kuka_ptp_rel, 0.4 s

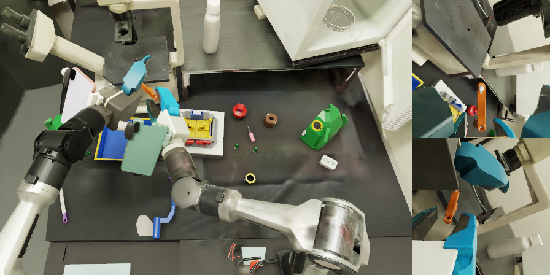R joints 64 96 -65 76 -47 15, 426 58 249, 96 24 -14, 24 -43 87, 34. L joints -15 81 -73 -12 25 81, 467 97 258, 81 -38 -45, 26 -46 85, 9. Camera -2 10 846, 45 -10 -89, -12 -99 5

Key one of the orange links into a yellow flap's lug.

R: PTP_REL {A1 0.02, A2 0.08, A3 0.03, A4 -0.09, A5 -0.06, A6 0.15}
R: GRIP(35.4)
L: GRIP(2.2)
